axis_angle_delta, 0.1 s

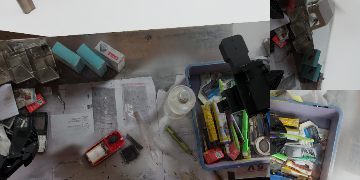R 279 -206 84, 0 0 -100, 22 -97 0, 9. L 272 327 151, 79 -23 -56, -27 -96 3, 105. Camera 170 44 916, 20 -2 -98, -8 -100 0

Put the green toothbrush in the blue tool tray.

right position: 0.1 -0.2 -1.6; rotation: -0.13 0.94 -0.33 0.1; gripper: 0.0
